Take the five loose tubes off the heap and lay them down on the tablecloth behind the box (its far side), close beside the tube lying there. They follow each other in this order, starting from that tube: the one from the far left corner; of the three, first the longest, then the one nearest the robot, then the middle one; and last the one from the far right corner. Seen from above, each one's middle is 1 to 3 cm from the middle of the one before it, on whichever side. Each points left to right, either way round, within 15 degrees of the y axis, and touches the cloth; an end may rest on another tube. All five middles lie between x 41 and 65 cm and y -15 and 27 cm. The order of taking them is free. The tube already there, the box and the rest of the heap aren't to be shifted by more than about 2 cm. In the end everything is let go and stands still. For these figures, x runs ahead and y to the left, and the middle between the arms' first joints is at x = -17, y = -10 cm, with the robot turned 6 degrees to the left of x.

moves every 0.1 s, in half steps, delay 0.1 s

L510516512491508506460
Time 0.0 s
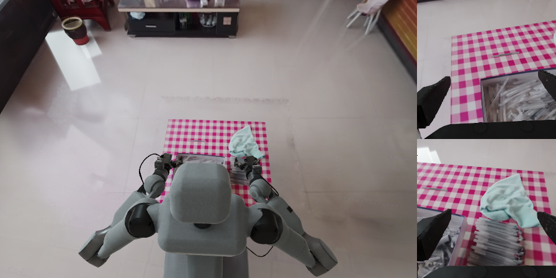C560 R551795389491558581599502510101e613758253 L448797392515560579598499482101e380760262

L518534523480518512460
L518536535478520514460e421442654
L513538538477522518460e419412673
L513540538477524520460
L511542539477522520473
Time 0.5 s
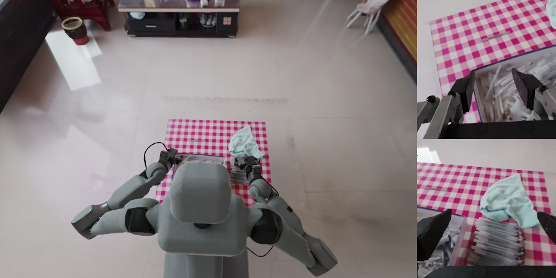C560 R551795389491558581599502510101e613758253 L454807396521576562594502466039e370750289

L510544537477522518488
L505542538479522520500
L502546534477522520500
L504546534477522520500
L498548535479522520500
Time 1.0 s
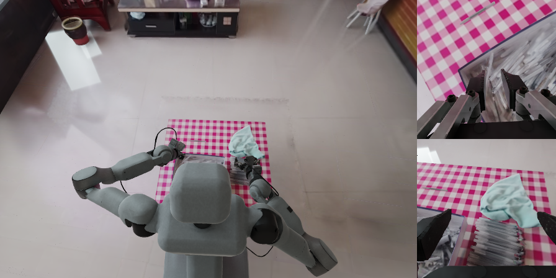C560 R551795389491558581599502510101e613758253 L460820402520591537584504446019e370727326

L497550531477522520500
L493550528479518520500e586406611
L490542526483516517500
L487532520486512513500
L490528514492508510500e556468543
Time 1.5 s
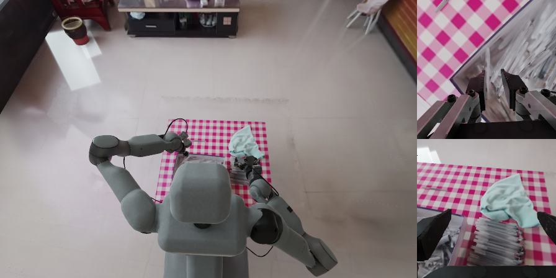C560 R551795389491558581599502510101e613758253 L462832406512598515572502431019e387707352

L492524510493506507500e547474534
L495522507495506505500
L495518509497504505500
L499516504497504505500e538480522
L498518500494504503500e545474525
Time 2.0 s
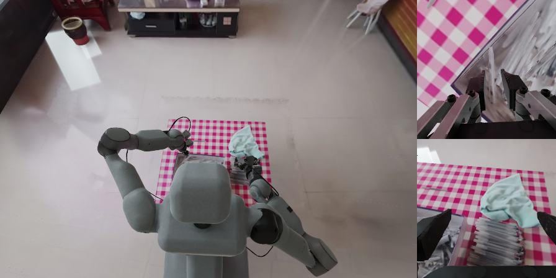C560 R551795389491558581599502510101e613758253 L462837407508599509568501427019e397703360

L495514507497504505500
L493512507497502505500
L498508500e526488512
L496506501e518486509
L494500503
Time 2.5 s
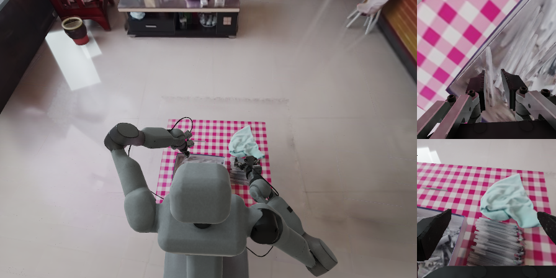C560 R551795389491558581599502510101e613758253 L462840407507600505567500425019e405699364

hold
hold
hold
L503524504
L505546505
L502540500
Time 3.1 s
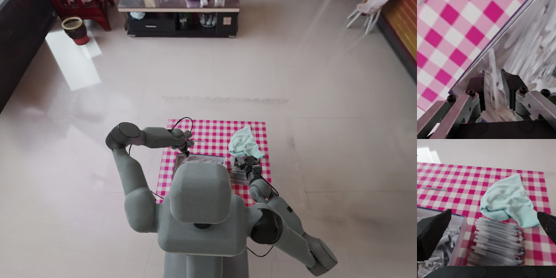C560 R551795389491558581599502510101e613758253 L462843409506600506567500425019e407700365

L500526498e537492516
L500520502e546484516
L492516503
L492510503
L498506500500500500481e517492505
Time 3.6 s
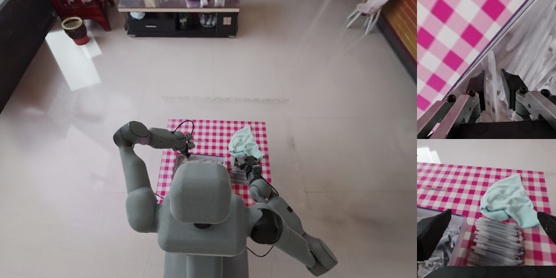C560 R551795389491558581599502510101e613758253 L462848409506600506567500425019e414701368

L500504498500500500481e517492505
L496500501500500502490
L498500500500500500493
L500500500500500500493
L498500500500500500493
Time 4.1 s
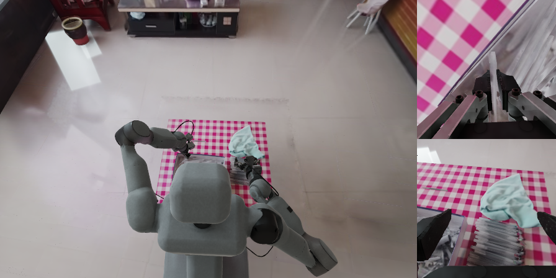C560 R551795389491558581599502510101e613758253 L463849409506600506567500425008e416700368

L498490500
L498478500
L501464504
L503456508e516452499
L503470508e518464501
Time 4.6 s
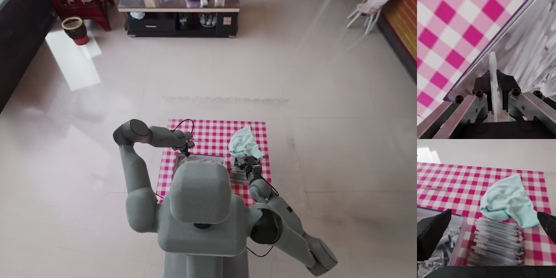C560 R551795389491558581599502510101e613758253 L463844409506600505567500426008e415697368

L499488504
L497502496
hold
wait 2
L512494522504512501493
L524488545511524504493
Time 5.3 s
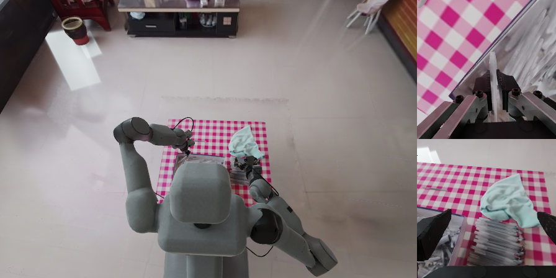C560 R551795389491558581599502510101e613758253 L463842410506600506565501424008e418692368

L531488564515530505493
L532494567515532505493
L518498546509520505493
L518506544509520505493
L524510557513528506493
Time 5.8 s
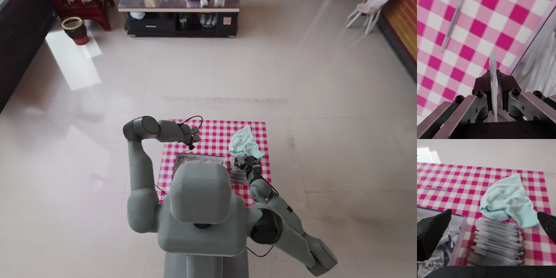C560 R551795389491558581599502510101e613758253 L470840423505599515545512412008e427693370

L521506541509520505493
L519510541509520505493e511530504
L524518557513528506493e511542506
L523516539508518501493
L523518539509520503493
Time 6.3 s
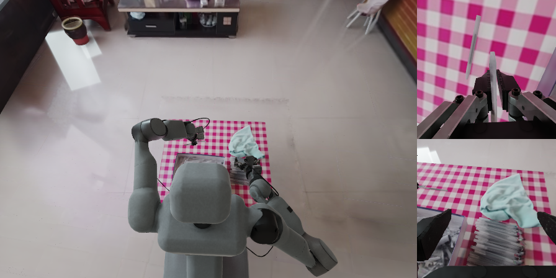C560 R551795389491558581599502510101e613758253 L475843435505597524523522405008e433700372

L523524553513528506493
L519522537509520505493e504544501
L512530534509520505493e494554499
L519534539511522502493
L517532529509518503493
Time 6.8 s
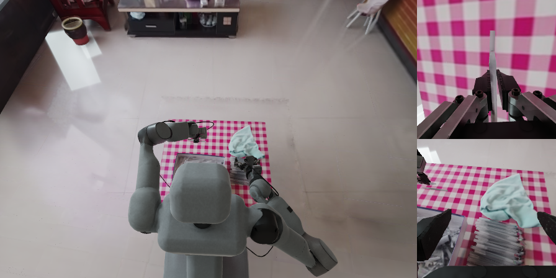C560 R551795389491558581599502510101e613758253 L481848446507595532501532405008e437709373

L510530523504512501493
L501530520502508502493e497548494
L501528516504506501493e491548493
L506524509
L502518510502502500493
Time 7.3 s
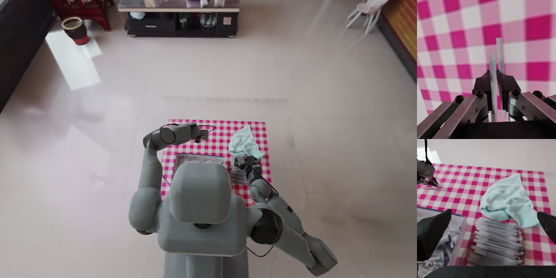C560 R551795389491558581599502510101e613758253 L483856451509593535491535407008e440720372

L504514510
L503514508502504502493e495528493
L501510504e487524494
L500510500
L499510504
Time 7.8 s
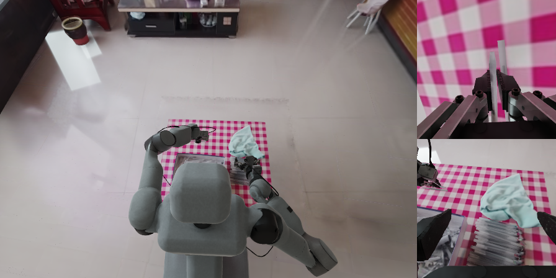C560 R551795389491558581599502510101e613758253 L484859453510593536489537408008e440726371

L499510504
L504506501500500500514
L502502500500500500507e493512497
Le491510497
hold
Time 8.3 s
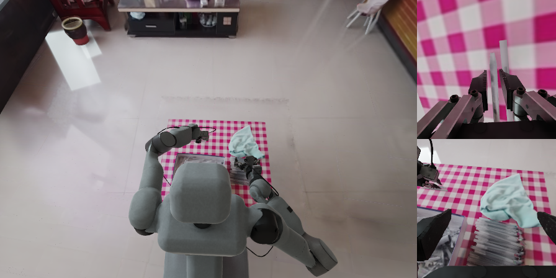C560 R551795389491558581599502510101e613758253 L484860453510593536488537408015e440728370

L496502499
hold
hold
hold
hold
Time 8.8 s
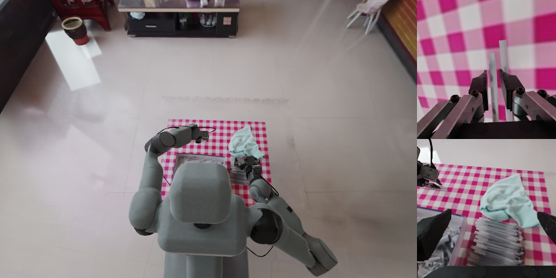C560 R551795389491558581599502510101e613758253 L484860453510593536489537408015e439728370

hold
hold
hold
L500488498
L500474498
L496452490496496499505
